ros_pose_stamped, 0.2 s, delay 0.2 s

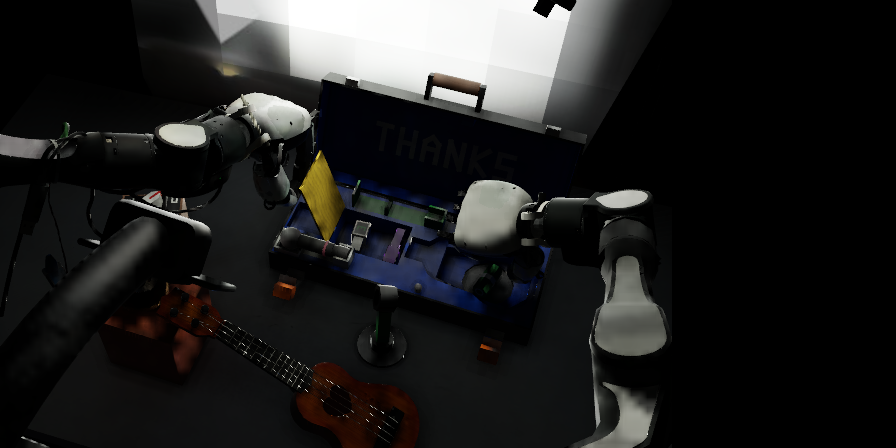R 558 -198 43, -23 7 -97, 28 96 1, 32, tips -48 -101 66, -48 -43 71, -30 -74 2, -42 -74 -12, -52 -71 -29. L 529 76 124, 1 -38 -92, 100 -3 3, 16, tips 12 -90 76, 12 -47 77, 18 -73 14, 36 -72 6, 55 -70 -2. Camera -148 -204 938, 60 20 -77, 31 -95 0
right_pose: {position: {x: 0.5578, y: -0.1977, z: 0.0425}, orientation: {x: -0.138, y: -0.983, z: -0.020, w: 0.119}}
right_gripper: {position: 0.0318}
right_thumb: {thumb_x: -0.0481, thumb_y: -0.1006, thumb_z: 0.0663}
right_index: {index_x: -0.0480, index_y: -0.0425, index_z: 0.0710}
right_middle: {middle_x: -0.0298, middle_y: -0.0743, middle_z: 0.0021}
right_ring: {ring_x: -0.0416, ring_y: -0.0737, ring_z: -0.0116}
right_little: {little_x: -0.0521, little_y: -0.0713, little_z: -0.0294}
left_pose: {position: {x: 0.5286, y: 0.0757, z: 0.1244}, orientation: {x: 0.704, y: 0.682, z: -0.131, w: 0.146}}
left_gripper: {position: 0.0157}
left_thumb: {thumb_x: 0.0117, thumb_y: -0.0902, thumb_z: 0.0757}
left_index: {index_x: 0.0118, index_y: -0.0469, index_z: 0.0771}
left_middle: {middle_x: 0.0184, middle_y: -0.0729, middle_z: 0.0144}
left_ring: {ring_x: 0.0363, ring_y: -0.0723, ring_z: 0.0055}
left_little: {little_x: 0.0553, little_y: -0.0705, little_z: -0.0017}

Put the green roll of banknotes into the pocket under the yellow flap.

right_pose: {position: {x: 0.5569, y: -0.1918, z: 0.0139}, orientation: {x: -0.135, y: -0.983, z: -0.018, w: 0.122}}
right_gripper: {position: 0.0374}
right_thumb: {thumb_x: -0.0481, thumb_y: -0.0999, thumb_z: 0.0661}
right_index: {index_x: -0.0480, index_y: -0.0432, index_z: 0.0708}
left_pose: {position: {x: 0.5288, y: 0.0757, z: 0.1243}, orientation: {x: 0.704, y: 0.683, z: -0.132, w: 0.146}}
left_gripper: {position: 0.0000}
left_thumb: {thumb_x: 0.0118, thumb_y: -0.0905, thumb_z: 0.0758}
